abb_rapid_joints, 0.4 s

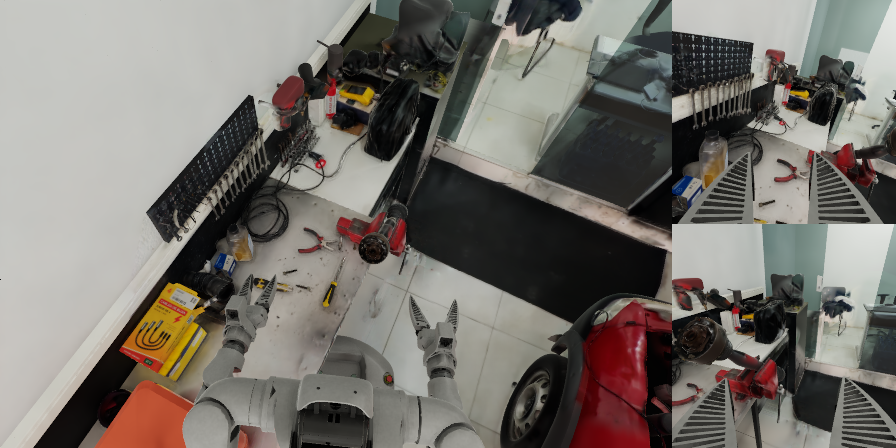R joints -143 3 9 -167 5 -24 6, 359 -263 389, 94 -1 -35, 0 -100 1, 119. L joints 136 -9 -17 -170 -18 37 -12, 369 250 401, 93 -8 -36, -1 -98 19, 66. Camera -91 8 1562, 50 3 -86, 10 -99 2
T_ROB_R: MoveAbsJ [-143.0,3.1,8.8,-167.0,4.8,-24.5,5.5], vmax, fine, tool0;
T_ROB_R: g_MoveTo 119.3;
T_ROB_L: MoveAbsJ [136.3,-9.4,-16.5,-170.4,-18.0,37.0,-12.2], vmax, fine, tool0;
T_ROB_L: g_MoveTo 65.6;

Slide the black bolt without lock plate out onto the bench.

T_ROB_R: g_MoveTo 119.0;
T_ROB_L: MoveAbsJ [126.1,5.4,-26.3,-173.8,-19.2,49.8,-16.6], vmax, fine, tool0;
T_ROB_L: g_MoveTo 24.5;
